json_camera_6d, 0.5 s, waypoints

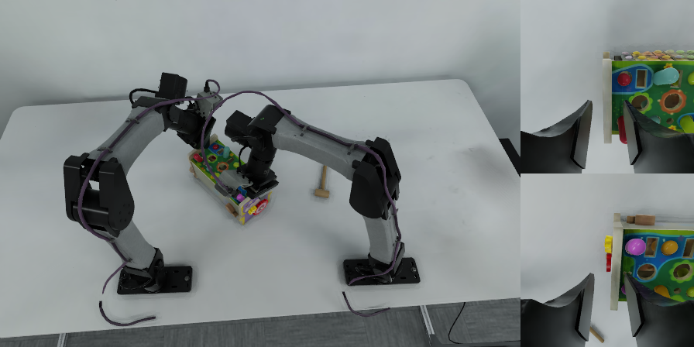R -11 53 835, -27 76 59, -72 -57 40, 37. L -174 -101 926, 42 7 90, 71 60 -38, 38. Camera 898, -2 -50 -86
{"right": {"position": [-0.011, 0.053, 0.835], "rotation": [-0.636, 0.316, -0.704, -0.721, -0.568, 0.397], "gripper": 0.037}, "left": {"position": [-0.174, -0.101, 0.926], "rotation": [0.568, -0.797, -0.204, 0.706, 0.600, -0.377], "gripper": 0.038}}

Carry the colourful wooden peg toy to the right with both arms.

{"right": {"position": [-0.016, 0.057, 0.855], "rotation": [-0.628, 0.320, -0.709, -0.717, -0.592, 0.368], "gripper": 0.038}, "left": {"position": [-0.171, -0.095, 0.944], "rotation": [0.566, -0.795, -0.216, 0.706, 0.604, -0.371], "gripper": 0.038}}
